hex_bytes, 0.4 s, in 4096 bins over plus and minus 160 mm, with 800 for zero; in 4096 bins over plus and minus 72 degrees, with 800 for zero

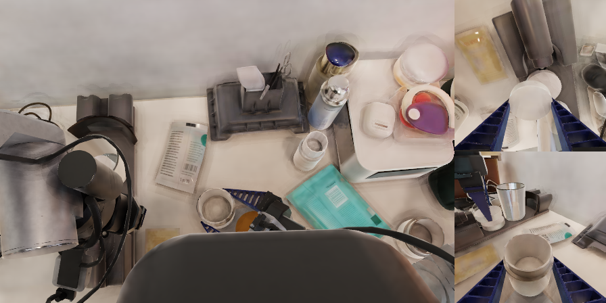R -17 686 99, -81 27 52, 54 0 84, 62. L -179 677 91, 0 100 0, -97 0 24, 59. Camera 741, 0 96 27, 100 0 0

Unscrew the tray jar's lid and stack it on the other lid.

7DB8F477678C7FA8268F28008DC8987F87FC7A4915
